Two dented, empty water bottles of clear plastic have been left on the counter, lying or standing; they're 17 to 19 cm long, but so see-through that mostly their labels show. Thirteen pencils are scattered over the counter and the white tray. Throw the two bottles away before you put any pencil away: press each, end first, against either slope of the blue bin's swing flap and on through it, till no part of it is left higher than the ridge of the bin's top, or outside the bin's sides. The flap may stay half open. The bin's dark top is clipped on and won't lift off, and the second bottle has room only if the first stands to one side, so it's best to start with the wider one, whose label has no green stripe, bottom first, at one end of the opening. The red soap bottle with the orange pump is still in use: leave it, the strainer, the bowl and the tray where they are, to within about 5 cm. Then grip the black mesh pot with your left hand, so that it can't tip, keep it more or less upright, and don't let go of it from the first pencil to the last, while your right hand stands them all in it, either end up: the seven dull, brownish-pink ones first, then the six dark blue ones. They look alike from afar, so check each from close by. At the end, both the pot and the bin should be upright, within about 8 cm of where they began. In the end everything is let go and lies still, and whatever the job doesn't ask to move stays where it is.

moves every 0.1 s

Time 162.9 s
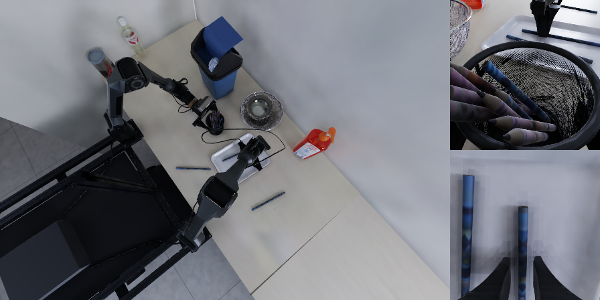C576 R529726295499600499556499417018 L489712339572541444439500421086

R499508499500500499494
R499504500
R499503500
R499503500
R499503499
R499503499
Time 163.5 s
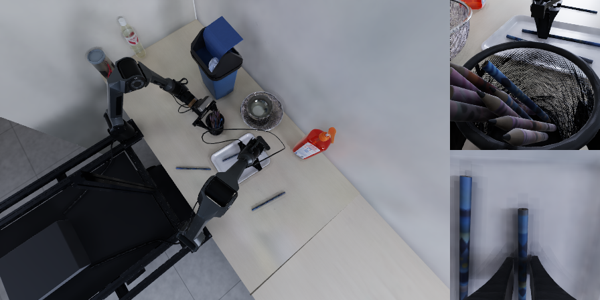C576 R530727295500600499556499417015 L489712339572541444439500421086

R499503499500500500485
R500502499500500500485
R499502498500500500494
R499502498499500500494
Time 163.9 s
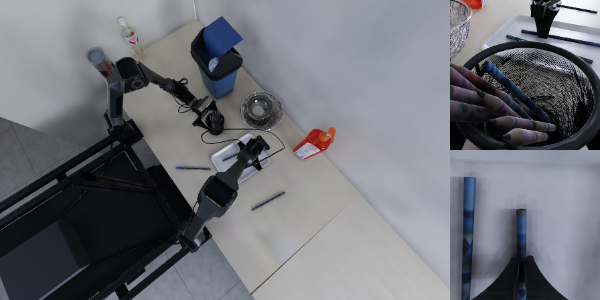C576 R529727295500600500556500417007 L489712339572541444439500421086

R499502498499500501494
R498497499501499499494
R498492500503498497494
R495481503508496494494
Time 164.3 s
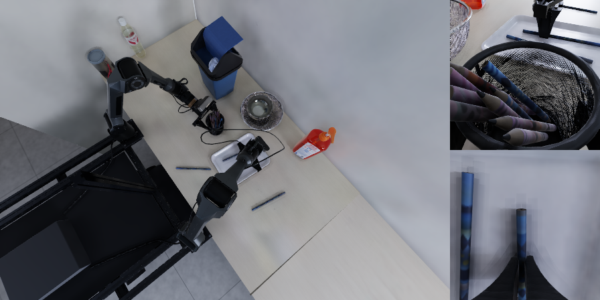C576 R529727294501600501556500417007 L489712339572541444439500421086

R494470508512493490494
R492459515516491487494
R490453521519488485494
R488452524520487485494
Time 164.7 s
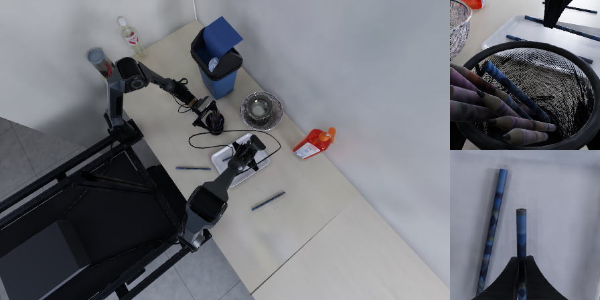C576 R525717297512598516563505422007 L489712339572541444439500421086

R487453525520486485494
R485454526519486485494
R484455527519486485494
R482455528520486486494
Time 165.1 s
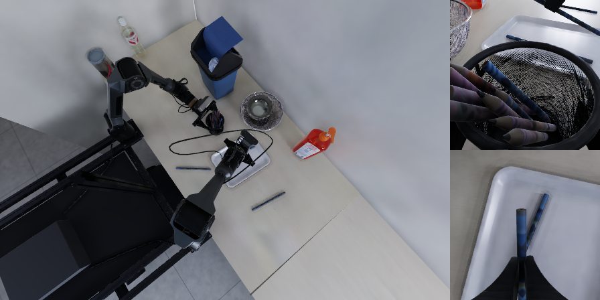C576 R520706304522590537574509433007 L489712339572541444439500421086

R482455528520486486494
R481455528520487486494
R480455529520487487494
R479455529520487487494
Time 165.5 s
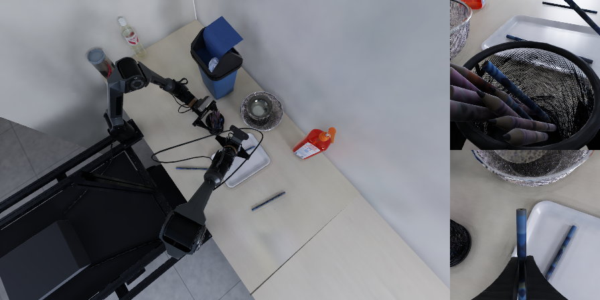C576 R514696311527578556584510446007 L489712339572541444439500421086

R479455529520487487494
R478455529520488488494
R478455529520489488494
R478455530520489489494
